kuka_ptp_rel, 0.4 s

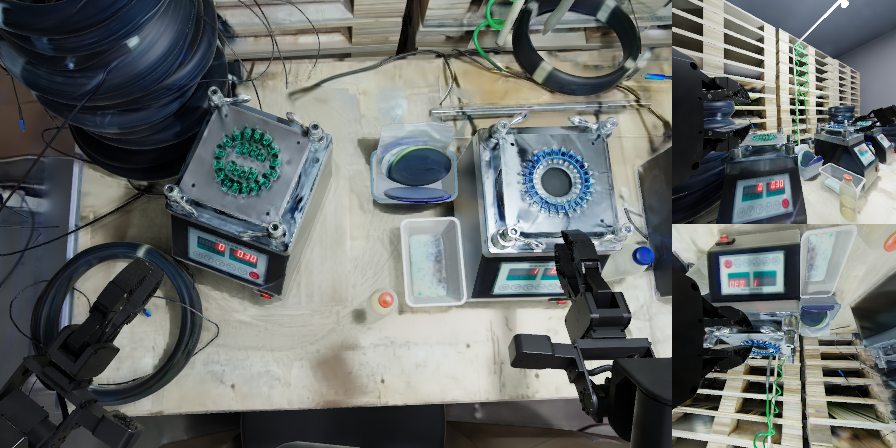R joints -23 -97 82 -152 -1 55 -38, 334 -343 288, 89 -1 -46, 46 1 89, 28. L joints 77 55 33 -126 -52 -17 38, 292 272 370, 80 -60 2, 2 -1 -100, 40. Camera 197 16 1097, 21 0 -98, -2 -100 0

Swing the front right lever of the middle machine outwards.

R: PTP_REL {A1 -0.08, A2 0.11, A3 -0.08, A4 -0.05, A5 0.00, A6 0.12, A7 0.14}
R: GRIP(27.9)
L: GRIP(39.4)
